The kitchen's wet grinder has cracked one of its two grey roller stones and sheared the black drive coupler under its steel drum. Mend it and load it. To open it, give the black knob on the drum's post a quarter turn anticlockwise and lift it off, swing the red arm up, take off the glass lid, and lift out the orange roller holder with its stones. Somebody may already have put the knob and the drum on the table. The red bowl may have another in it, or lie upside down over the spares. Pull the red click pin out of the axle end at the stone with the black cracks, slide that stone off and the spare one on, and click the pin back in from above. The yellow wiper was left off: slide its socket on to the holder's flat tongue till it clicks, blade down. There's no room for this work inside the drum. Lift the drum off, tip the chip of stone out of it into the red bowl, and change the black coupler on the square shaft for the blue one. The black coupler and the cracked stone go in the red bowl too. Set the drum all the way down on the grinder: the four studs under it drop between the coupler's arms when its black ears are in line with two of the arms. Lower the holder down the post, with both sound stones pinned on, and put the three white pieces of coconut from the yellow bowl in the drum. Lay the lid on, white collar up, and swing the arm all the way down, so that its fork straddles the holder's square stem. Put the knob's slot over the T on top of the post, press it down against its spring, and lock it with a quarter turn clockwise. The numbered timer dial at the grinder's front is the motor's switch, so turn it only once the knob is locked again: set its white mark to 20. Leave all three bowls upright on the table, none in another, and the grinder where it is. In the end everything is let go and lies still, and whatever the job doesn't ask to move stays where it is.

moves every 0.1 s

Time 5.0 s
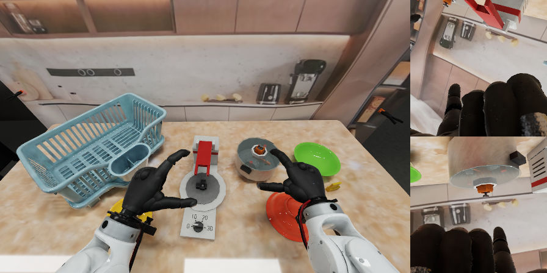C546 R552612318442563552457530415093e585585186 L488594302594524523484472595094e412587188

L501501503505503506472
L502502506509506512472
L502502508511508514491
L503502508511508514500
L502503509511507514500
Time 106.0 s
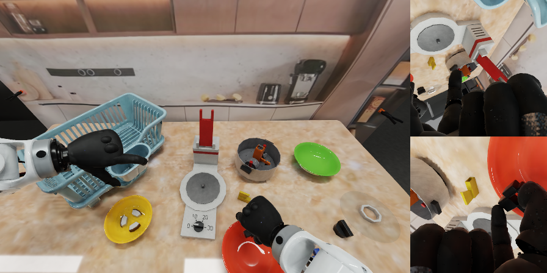C546 R536630284499600500534500406035e610566203 L448595312530595497573479566064e375537221

R521504477500494499490
R513512485499496500490
R507517493
R505517496
R502512497
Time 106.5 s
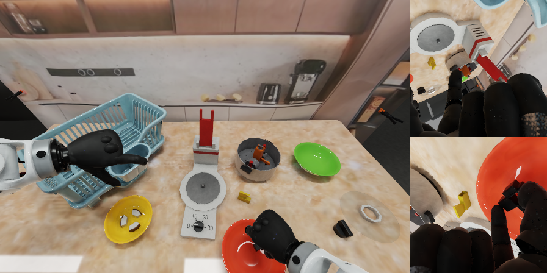C546 R541635279499600500539500408035e614559199 L448595312530595497573479566064e375537221

R500510498
R499510499
R500510499
R500509500
R500508500
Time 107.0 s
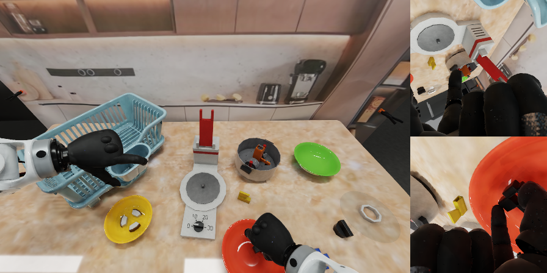C546 R541639278499600500539500408035e613561199 L448595312530595497573479566064e375537221

R499508500
R499507500
R499504500
hold
hold
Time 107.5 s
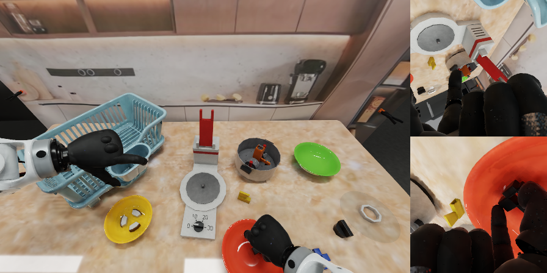C546 R541642278499600499539500408035e613562199 L448595312530595497573479566064e375537221

hold
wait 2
R500500501500499500536
R500500501500499500536
R501500500500500500519
hold
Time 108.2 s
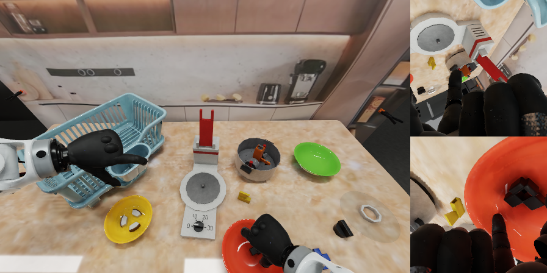C546 R541642279499600500539500408063e613562199 L448595312530595497573479566064e375537221

hold
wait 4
R500477500
R500455500
R512460500502501500500
R526478497502503500500
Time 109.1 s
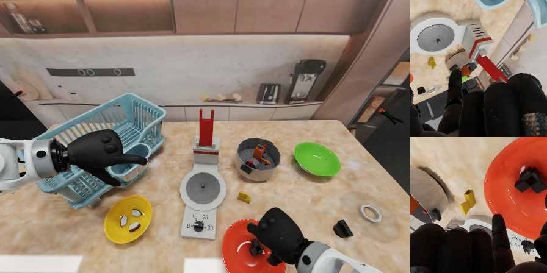C546 R545630278499600500537500407063e618552200 L448595312530595497573479566064e375537221

R524492496500503499500
R524500497500503499500
R529506496500504500500
R534509495500505499500
R534508495500505499500
